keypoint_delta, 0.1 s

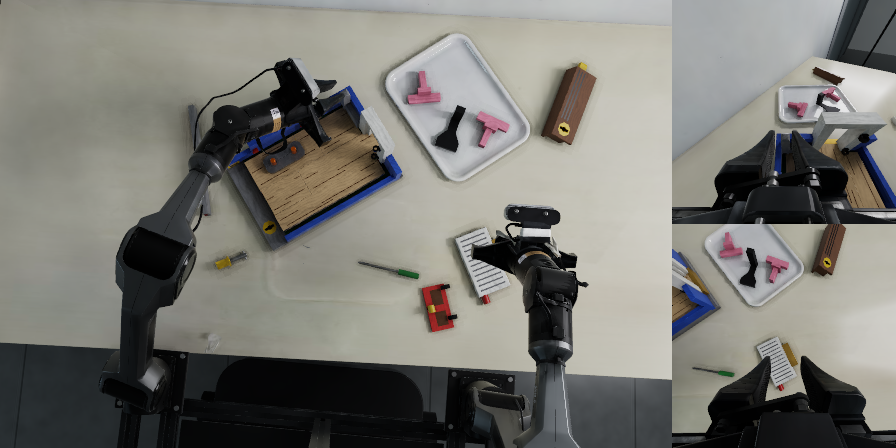R 303 1159 133, 3 92 40, 100 0 -9, 41. L -5 1183 407, 76 47 45, 50 1 -87, 24. Camera 1315, 0 99 14, 100 0 0

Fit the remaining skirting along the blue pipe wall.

R500500500496500500505500499 L499503497502501494498502502
